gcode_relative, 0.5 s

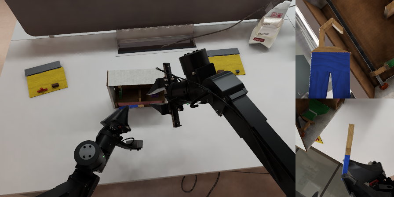R 461 -25 219, 29 66 -69, -88 -9 -46, 27. L 458 63 163, 89 -46 -1, 28 57 -77, 33. Camera 155 7 756, 50 -3 -87, -8 -100 0

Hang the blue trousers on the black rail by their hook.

T1 G91 G1 X0.2 Y0.0 Z0.4 A0.1 B-0.3 C0.0 S27.1
T2 G91 G1 X0.2 Y-0.5 Z-0.5 A0.2 B0.1 C-0.1 S0.0
